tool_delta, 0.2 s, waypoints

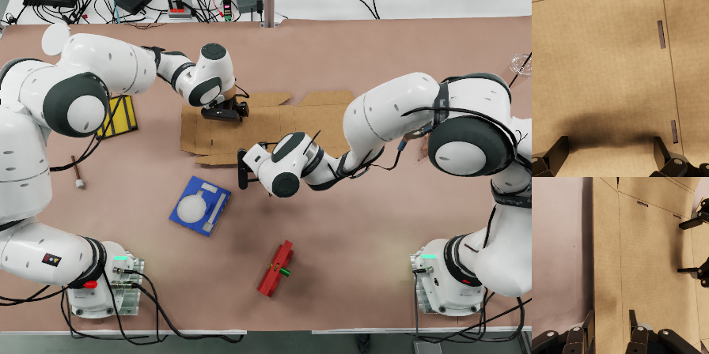R -39 1009 442, -24 79 56, -1 -58 81, 40. L -151 1039 619, 0 100 0, -99 0 13, 89. Camera 1037, -1 94 34, 100 1 0

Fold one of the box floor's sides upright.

R497508501501500498501 L503501506500501500500
